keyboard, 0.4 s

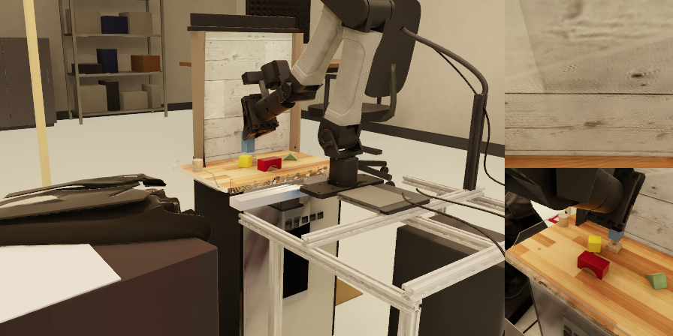R -7 250 1304, -53 43 73, 81 0 59, 24. Camera 324, 0 25 97, 100 -1 0

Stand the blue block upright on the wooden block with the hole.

> d1 f9 s1 k1 x24
